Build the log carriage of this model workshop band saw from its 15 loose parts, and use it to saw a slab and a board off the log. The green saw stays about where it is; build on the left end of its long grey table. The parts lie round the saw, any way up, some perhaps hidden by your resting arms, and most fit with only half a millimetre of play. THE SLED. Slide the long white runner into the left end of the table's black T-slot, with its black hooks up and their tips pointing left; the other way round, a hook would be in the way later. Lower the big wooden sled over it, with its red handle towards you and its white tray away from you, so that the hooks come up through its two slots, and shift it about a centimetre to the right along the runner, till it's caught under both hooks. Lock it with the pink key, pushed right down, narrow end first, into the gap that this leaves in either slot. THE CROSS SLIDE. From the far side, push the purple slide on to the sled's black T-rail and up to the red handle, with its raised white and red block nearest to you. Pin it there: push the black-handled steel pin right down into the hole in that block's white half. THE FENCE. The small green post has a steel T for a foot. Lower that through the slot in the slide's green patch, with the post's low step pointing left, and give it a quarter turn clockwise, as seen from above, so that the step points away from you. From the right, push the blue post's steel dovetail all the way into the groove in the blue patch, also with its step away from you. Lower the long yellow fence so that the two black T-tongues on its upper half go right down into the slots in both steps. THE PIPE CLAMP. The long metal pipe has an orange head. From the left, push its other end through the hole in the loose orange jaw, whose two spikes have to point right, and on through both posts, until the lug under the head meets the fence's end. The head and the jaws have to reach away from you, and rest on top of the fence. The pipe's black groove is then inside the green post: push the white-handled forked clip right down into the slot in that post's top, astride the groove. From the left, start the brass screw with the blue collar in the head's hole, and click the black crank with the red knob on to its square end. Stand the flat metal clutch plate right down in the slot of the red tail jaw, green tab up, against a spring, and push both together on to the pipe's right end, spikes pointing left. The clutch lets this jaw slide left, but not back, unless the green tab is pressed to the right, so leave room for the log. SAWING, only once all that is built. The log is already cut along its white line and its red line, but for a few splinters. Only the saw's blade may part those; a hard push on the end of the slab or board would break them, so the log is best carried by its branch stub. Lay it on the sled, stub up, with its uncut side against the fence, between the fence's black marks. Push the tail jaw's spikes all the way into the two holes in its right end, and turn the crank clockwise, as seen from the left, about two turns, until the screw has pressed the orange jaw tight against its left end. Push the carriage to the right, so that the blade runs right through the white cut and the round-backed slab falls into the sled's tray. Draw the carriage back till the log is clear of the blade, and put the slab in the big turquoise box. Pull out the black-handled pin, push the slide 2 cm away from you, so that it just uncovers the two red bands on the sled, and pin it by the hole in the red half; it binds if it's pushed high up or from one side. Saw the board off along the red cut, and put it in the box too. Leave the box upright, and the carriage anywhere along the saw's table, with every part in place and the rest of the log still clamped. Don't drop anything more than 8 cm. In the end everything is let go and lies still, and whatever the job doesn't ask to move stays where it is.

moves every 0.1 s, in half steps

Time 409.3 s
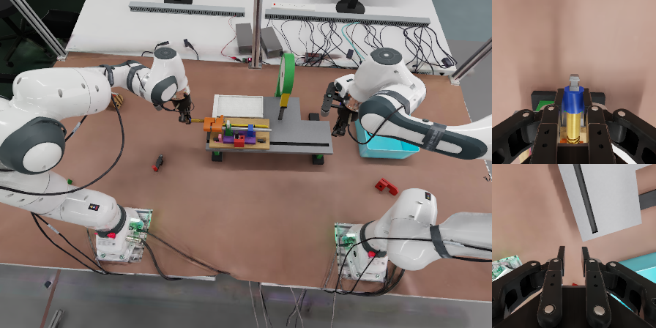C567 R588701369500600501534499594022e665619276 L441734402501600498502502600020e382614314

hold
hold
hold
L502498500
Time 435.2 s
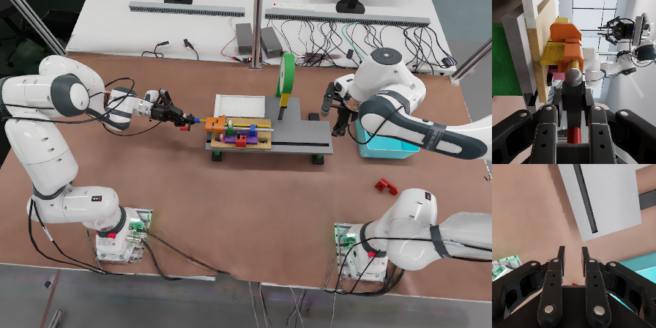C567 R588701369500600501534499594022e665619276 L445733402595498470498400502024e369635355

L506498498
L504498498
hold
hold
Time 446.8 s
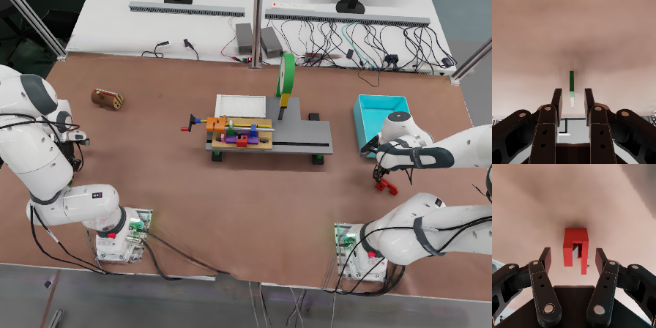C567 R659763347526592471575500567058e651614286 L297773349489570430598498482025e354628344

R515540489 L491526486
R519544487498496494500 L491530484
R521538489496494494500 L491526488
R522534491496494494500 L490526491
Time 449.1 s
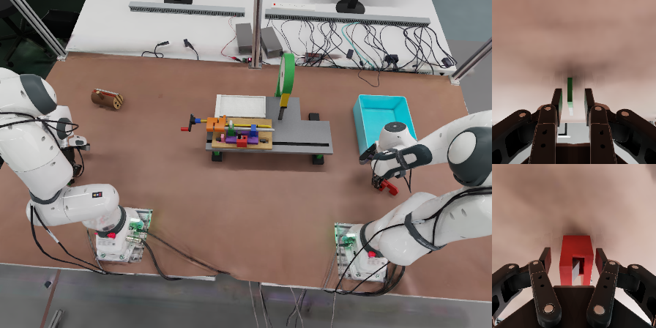C567 R663774343527592471573500568058e638614300 L297777344489571430598498483025e352629345

R504502500 L492510506
L495502510
L497498512
L499496512
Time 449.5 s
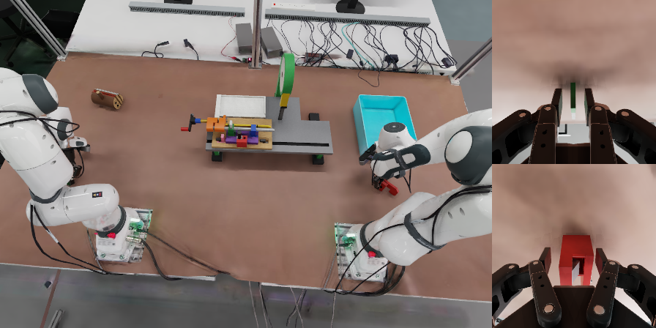C567 R663774343528591471573499568058e637614300 L296778344489570430598499483025e352630346

L500496510
R502498502 L500496510
R502498504 L500496510
R502498504 L500496510
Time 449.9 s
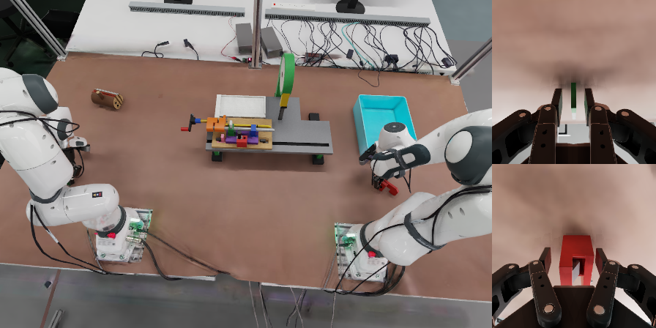C567 R663774343528592471573500568058e637614300 L296778344489570430598499483025e352630346

R502498502 L500496508
R504498502 L500496510
L500496508
L500496506
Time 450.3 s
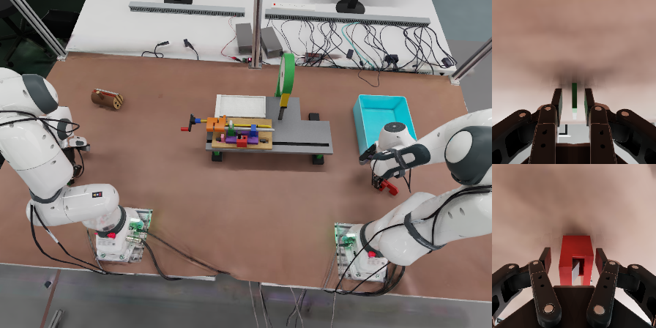C567 R663774343528592471573500568058e637614300 L296778344488570430598499482025e352630346

L502496506
L502498506
L502498504
L502496502
L500496502
hold
L500496502
L502496502
L502496502
L502496502
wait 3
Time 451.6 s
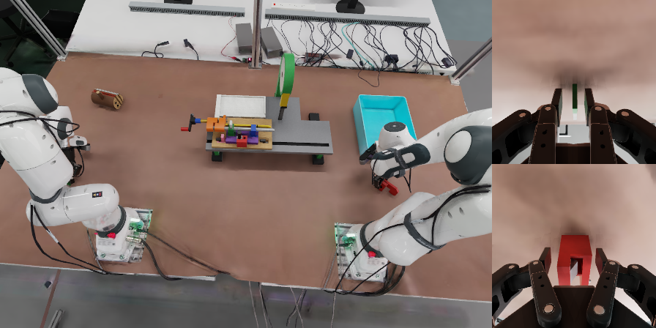C567 R663774344528591471573499568058e637614301 L296778345488571430598499482025e352630346

R500500500500500500460 L502496500500498500475
R500500500500500500460 L502498500500498500475
R500500500500500500460 L502498500500498500476
R500500500500500500460 L502498500500498500491
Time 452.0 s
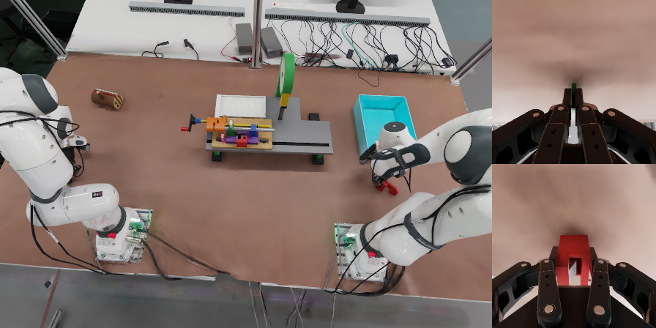C567 R663774344528591471573499568039e637614301 L296778345488570430598499483005e351630346

R500500500500500500461 L502498500500498500495
R500500500500500500461 L502500500500498500495
R500500500500500500461 L502500500500498500495
hold
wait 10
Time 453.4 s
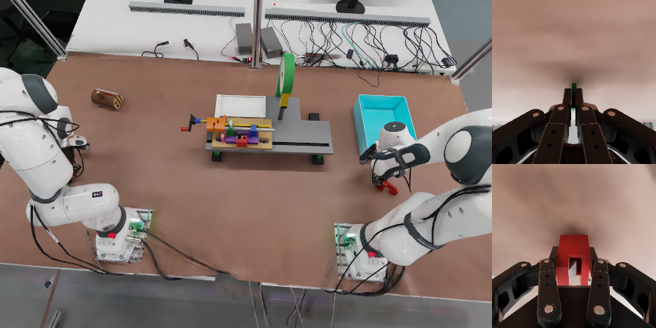C567 R663774344528591471573499568039e637614300 L296778345489570430599499483005e351630346

R500484500
R500468500
R494446502
R482428507506500504490
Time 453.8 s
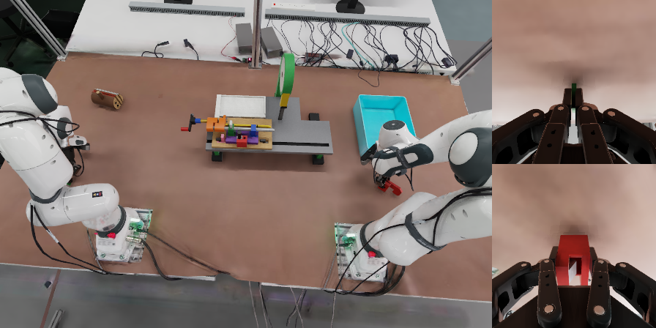C567 R665771342532589467572500569039e640614297 L296778345489570430599499484005e351630346

R458416508508498508490
R440412507512496509490
R414410504512492509490
R396410501512488507490
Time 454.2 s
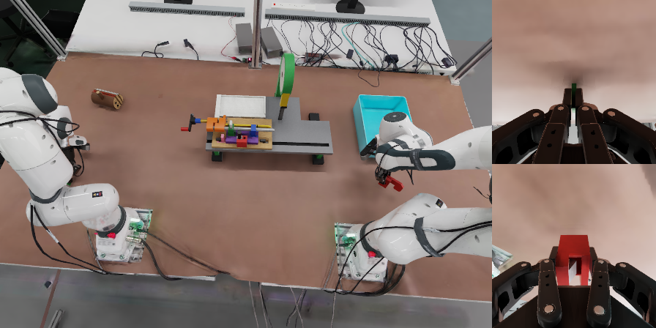C567 R659759344531590468569501572039e653615282 L296778345489570430599499484005e351630346

R367414493512486505490
R345418486510484505490
R327430483508482506490
R321440481506482506490
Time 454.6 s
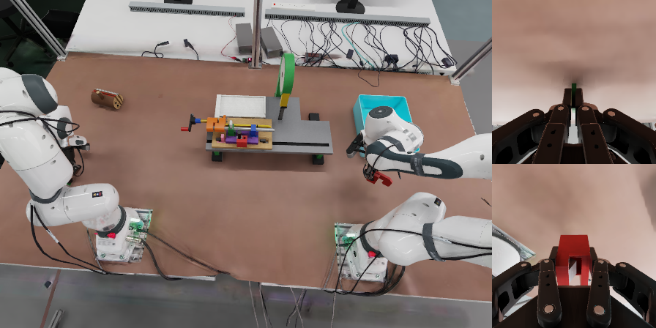C567 R638747343532591474562500579039e659617273 L296778345489570430599499484005e351630346

R323458481504482504490
R327468485504482502490
R331486488502482500490
R335500492502484498490
